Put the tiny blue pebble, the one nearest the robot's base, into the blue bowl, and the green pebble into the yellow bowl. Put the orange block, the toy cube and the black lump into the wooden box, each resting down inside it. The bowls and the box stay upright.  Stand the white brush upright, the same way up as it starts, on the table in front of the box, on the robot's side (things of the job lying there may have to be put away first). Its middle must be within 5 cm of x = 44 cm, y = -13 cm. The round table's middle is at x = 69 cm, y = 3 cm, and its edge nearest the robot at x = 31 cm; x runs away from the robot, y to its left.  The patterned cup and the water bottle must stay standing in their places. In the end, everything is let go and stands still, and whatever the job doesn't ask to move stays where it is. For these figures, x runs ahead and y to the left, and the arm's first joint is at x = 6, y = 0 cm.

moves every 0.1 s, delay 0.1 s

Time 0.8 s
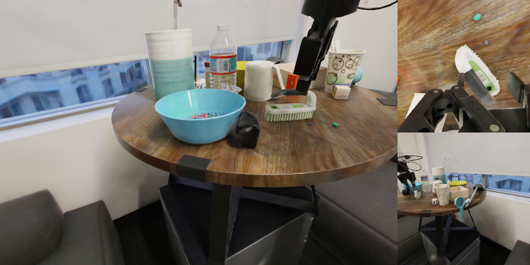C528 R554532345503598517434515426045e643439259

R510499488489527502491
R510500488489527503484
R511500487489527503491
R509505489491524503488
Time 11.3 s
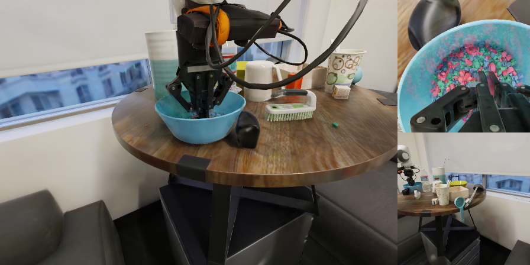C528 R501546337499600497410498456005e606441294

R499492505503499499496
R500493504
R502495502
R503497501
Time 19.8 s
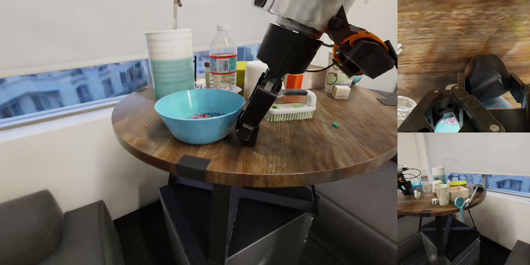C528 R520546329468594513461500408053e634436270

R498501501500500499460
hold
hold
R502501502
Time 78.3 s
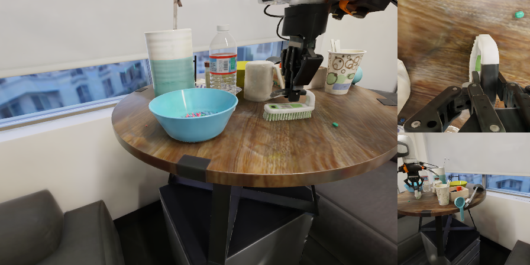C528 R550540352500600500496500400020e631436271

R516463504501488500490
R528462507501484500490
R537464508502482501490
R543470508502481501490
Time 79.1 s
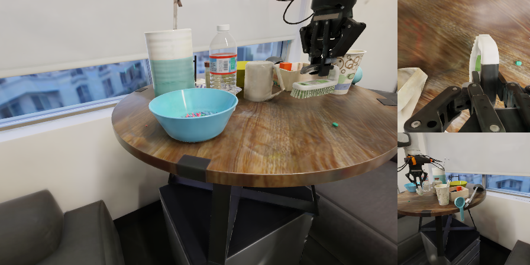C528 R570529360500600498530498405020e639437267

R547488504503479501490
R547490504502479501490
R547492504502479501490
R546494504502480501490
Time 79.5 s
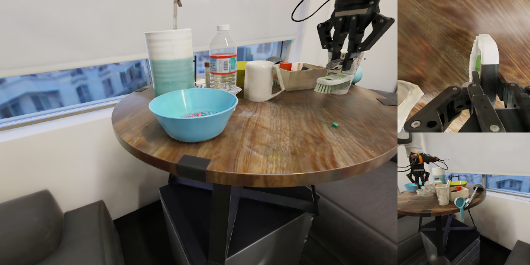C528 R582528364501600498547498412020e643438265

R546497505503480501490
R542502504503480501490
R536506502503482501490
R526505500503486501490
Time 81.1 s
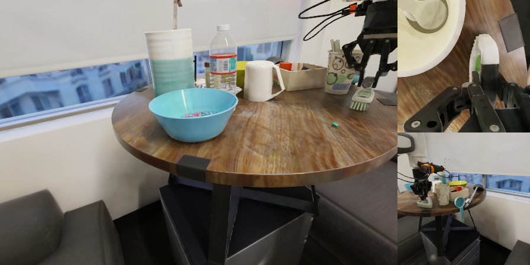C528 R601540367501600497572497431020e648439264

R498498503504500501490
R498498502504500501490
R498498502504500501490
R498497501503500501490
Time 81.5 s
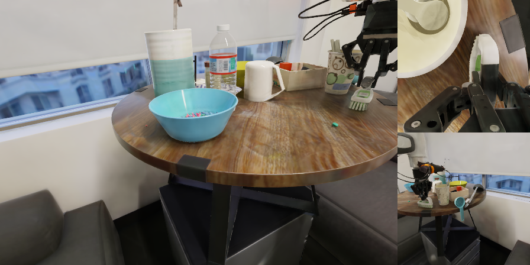C528 R601540367501600498572497431020e648439264

R498497499
R499497498
R499497498
R500497498
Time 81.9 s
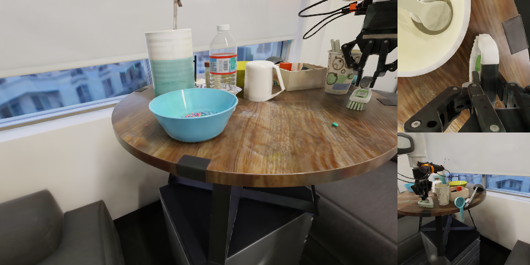C528 R601540368500600499573499431020e648439264

R499497499
R499498500
hold
hold
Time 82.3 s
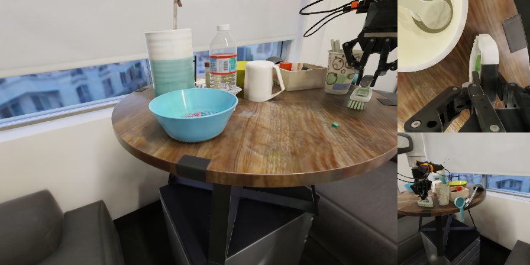C528 R601539367500600500573500431020e649440263

hold
hold
hold
R501501500500500500515
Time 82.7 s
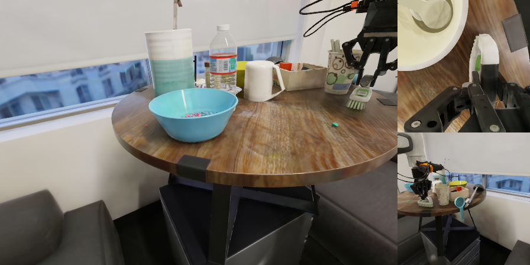C528 R600539367500600500572500431020e649440263

R501501500500500500515
R501501500500500500515
R501501500500500500507
hold
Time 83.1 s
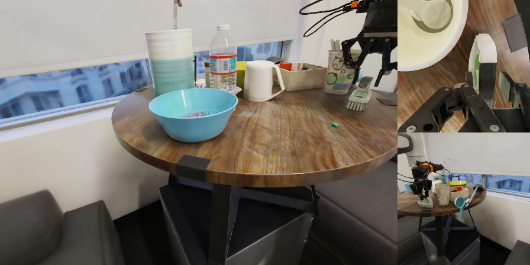C528 R600539367500600500572500431035e649440262

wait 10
R500490502
R501480503
R494471497500496500500
R488465489499492500500
R478469478498489499500
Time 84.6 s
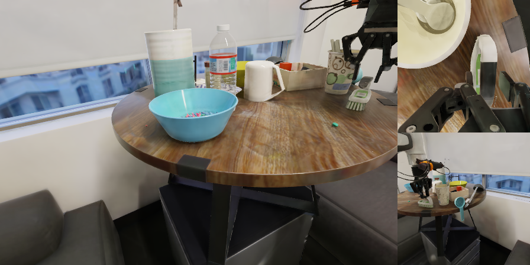C528 R600536368500600502573501432035e649440262

R469475470498487500500
R463484464497486501500
R460491461497485501500
R460497460496485502500
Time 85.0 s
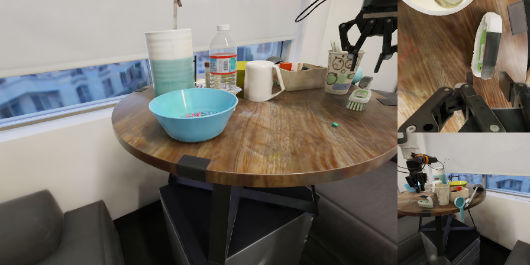C528 R592530362502600503580501440035e651441259

R461502459496486502500
R462506459496486502495
R463509459496486502495
R465514462497486502500
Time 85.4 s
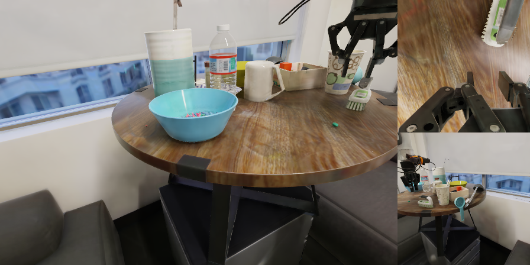C528 R581531353502600503587499452032e653442259

R467516466497487502500
R473514473497489503500
R478515479497491503500
R482515484497492503500
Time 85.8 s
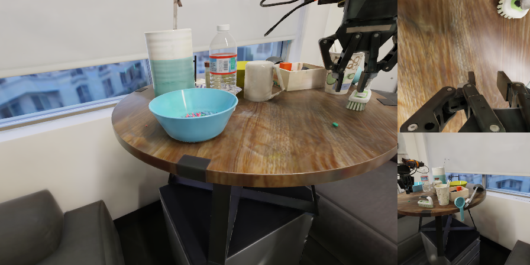C528 R574535344503600502592498462030e654442260

R483515487497493503500
R484514488497494503500
R486511490497495502500
R488509491497496502500
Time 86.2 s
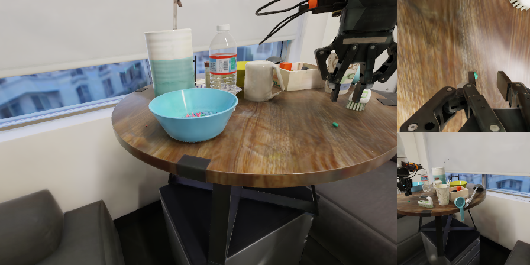C528 R571539342502600502594499467030e654442261

R489509492497496502500
R489510493497496502500
R489511493497495502500
R489510493497496502500
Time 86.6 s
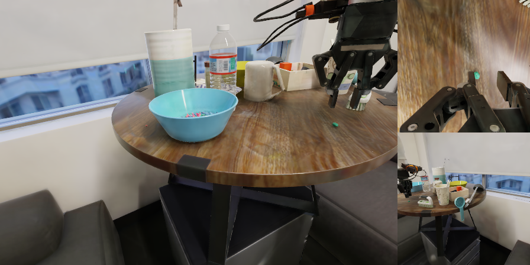C528 R571542341502600502595499470030e654441261

R490507494497497502500
R491504494497497502500
R491502495498498502500
R491501495498498502500
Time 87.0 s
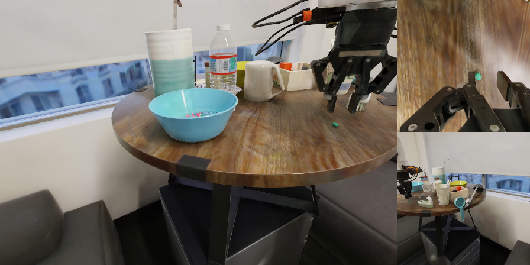C528 R570544341502600502596498472030e653441262

R491501495498498502500
R492501495497498502500
R493501495497499502500
R495501497
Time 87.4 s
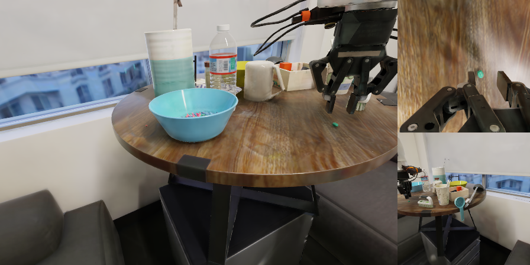C528 R569544340501600502596499473030e653441263

R497500500
hold
R500499502
R500498501
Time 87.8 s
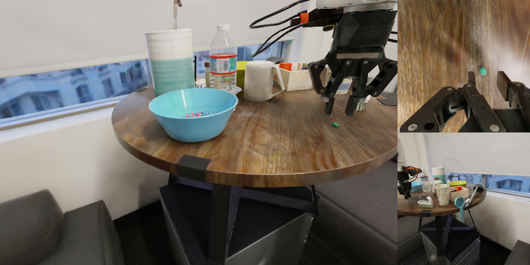C528 R568545339500600500596500473030e653441263

R499498501
hold
hold
hold
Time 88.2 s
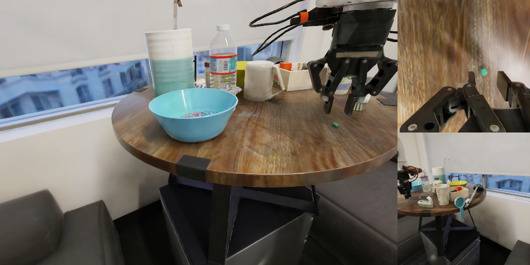C528 R568544340500600500596500473030e653440264

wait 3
R502505499500502500500
R502510499
R502511499500503500500
R502514499501503500500
R501514500501503500500
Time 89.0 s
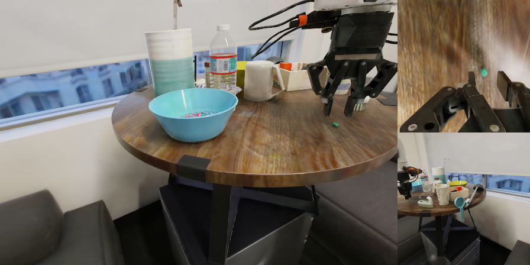C528 R568546339501600499596499473030e652440264

R502514500501503500500
R502511500501503501500
R502509500502503501500
R502508500502503501500
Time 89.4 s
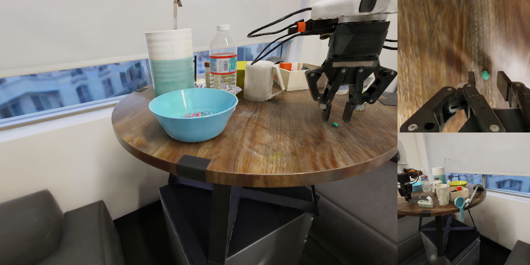C528 R568549339501600499596499472030e651440265

R502508500502503501500
R502508500
R502508500
R502509500
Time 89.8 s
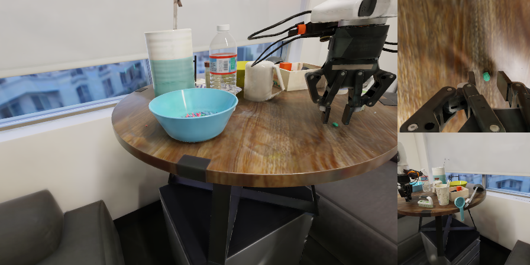C528 R568549339501600499596499472030e650440266

R502507500
R502506500
R502505501
R502504501
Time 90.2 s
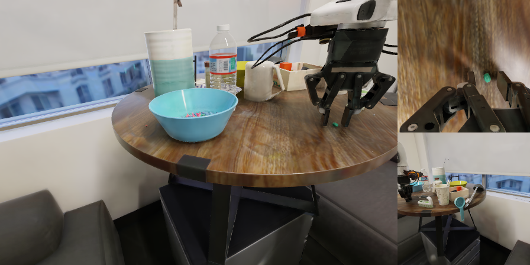C528 R568550339501600499596499471030e650439266

R502504500
R503503500
R503502500
R503502500
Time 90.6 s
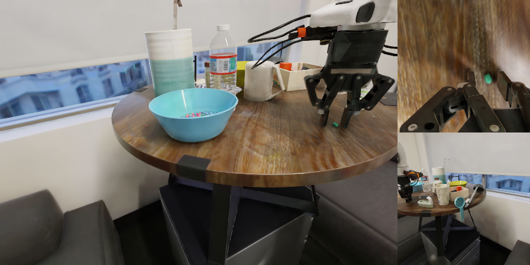C528 R567551339500600499595500470030e650439266

R503502500
R503502500501500500470
R503502500501500499470
R503502500500500499473
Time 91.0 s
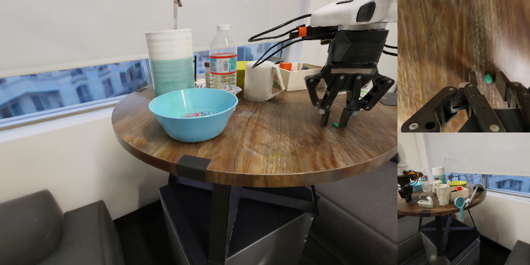C528 R567551339499600500595501469022e650440266

R504500500500499499483
R504500500500499499493
R504500500500499499493
R504500500500499499493
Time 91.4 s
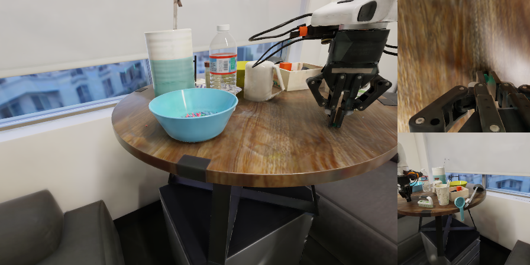C528 R568551339499600500595501469008e651440265

R504500500
R504500500
R504500500
R504500500
R503500500
R503500500
R503500500
R502500500
R502500500
R502500500
R502500500
hold
R502490500
R501481500
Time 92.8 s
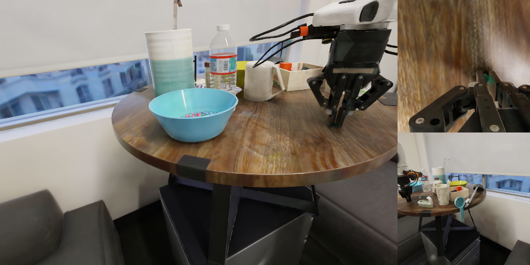C528 R568551339500600500595500470008e651440265

R500467505
R497455511
R496450521
R496451529
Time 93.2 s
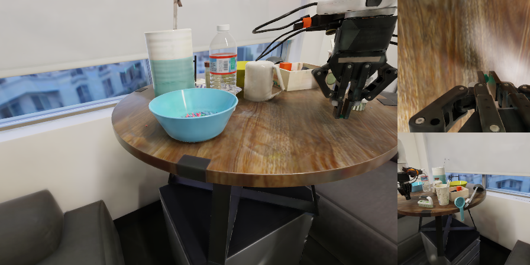C528 R570545340501600500595499470008e653441264

R496458536
R495464541500499501493
R493470545
R491475548
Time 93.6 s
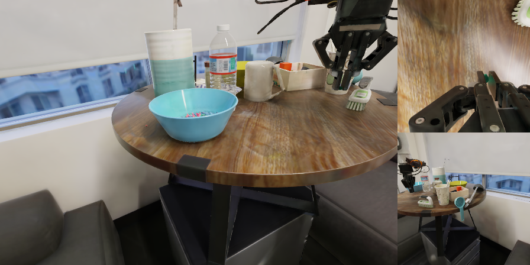C528 R572533349499600501596501470008e653440264

R489479550
R487481551499499498493
R485483553
R483484553499498498493
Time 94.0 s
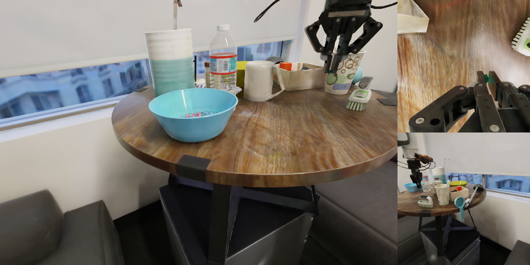C528 R572528362499600501596501471008e647438270

R481486554
R480487554
R477489554
R474490553
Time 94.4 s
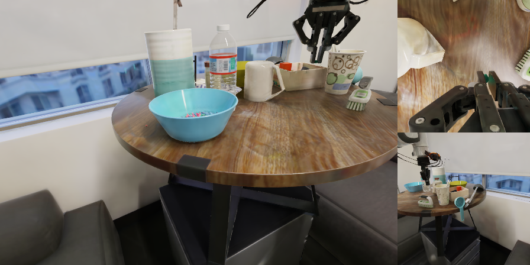C528 R571525376500600502596500472008e639437279

R470492552498499501493
R466494550498498501493
R464496550498498501493
R462497549
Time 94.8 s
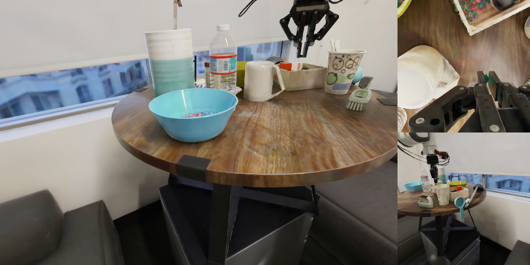C528 R568524392501600502596499473008e628437289

R459499549
R458500549
R455502548
R454504547498499502493
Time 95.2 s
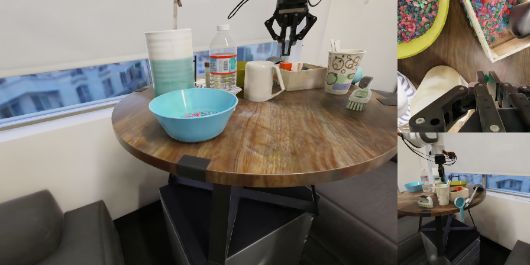C528 R562524403502600502596499474008e619439298

R452507545498498502493
R451509544498498502493
R450512543
R449514541
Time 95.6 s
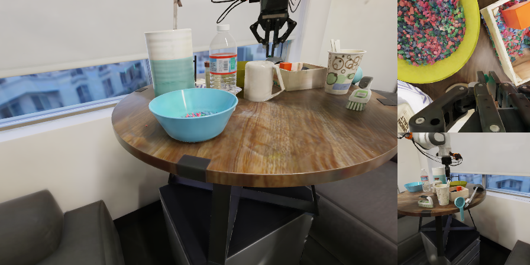C528 R554527416502600501597498475008e608446309

R449518538
R451520533498498502493
R456518526498498502493
R461517520499498503493
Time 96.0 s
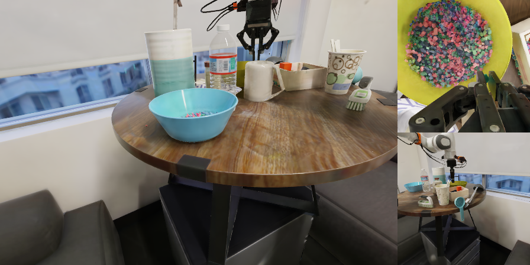C528 R547532425503600501597497475008e601453318

R465515515499499504493
R468513510499499504493
R469511508499499504493
R470508506499499504493
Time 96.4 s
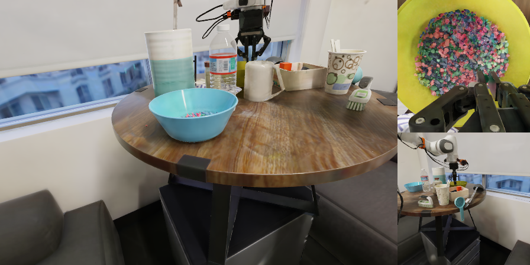C528 R545537428504600501597496476008e597457322

R471508505499499504493
R472508503499499505493
R473509503499499505493
R474510502499499505493
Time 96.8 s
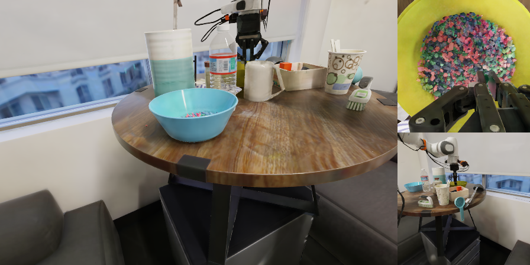C528 R543539430504600500597496476008e596459324

R474508503500499505493
R473506503500499505493
R473504503500499505493
R473502503501499505493
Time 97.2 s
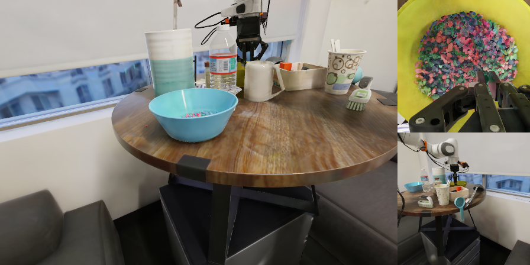C528 R544541429505600499597495476008e596460324

R473502503501499505493
R473502503501499505493
R477502503501500504493
R485502504
